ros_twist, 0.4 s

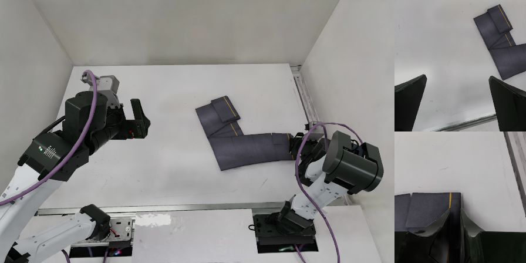R 323 -417 30, 94 -3 -35, -6 -100 -7, 11. L 249 168 309, 81 -27 -51, -16 -96 25, 86. Camera -107 2 856, 50 -3 -87, -3 -100 1

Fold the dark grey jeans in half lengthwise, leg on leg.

right_twist: {linear: {x: 0.000, y: -0.001, z: 0.001}, angular: {x: 0.00, y: 0.00, z: -0.01}}
right_gripper: {position: 0.000}
left_twist: {linear: {x: 0.000, y: 0.000, z: 0.000}, angular: {x: 0.00, y: 0.00, z: 0.00}}
left_gripper: {position: 0.086}
